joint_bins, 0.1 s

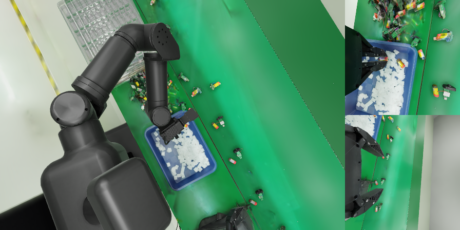R joints 25 -12 -32 -156 -2 72 43, 371 -332 234, 78 22 -59, 27 -96 0, 108. L joints 101 143 48 -134 150 -32 61, 205 97 27, -1 -1 -100, 26 -97 0, 15. Camera 207 89 1047, 3 7 -100, 93 -38 0

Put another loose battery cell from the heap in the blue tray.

128 128 128 128 128 128 128 255 127 127 129 127 128 128 129 60
